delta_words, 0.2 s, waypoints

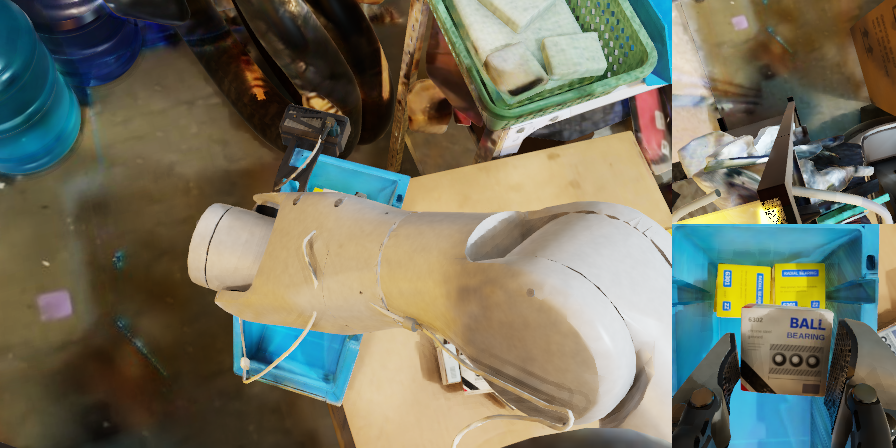R -1 861 344, 28 81 52, 94 -14 -30, 49. L -375 542 183, -1 83 56, 100 3 -3, 121. Camera 1016, 0 94 35, 100 0 0

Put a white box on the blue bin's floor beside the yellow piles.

R down 28 near 16 tipnear 3 tipright 2 close 43
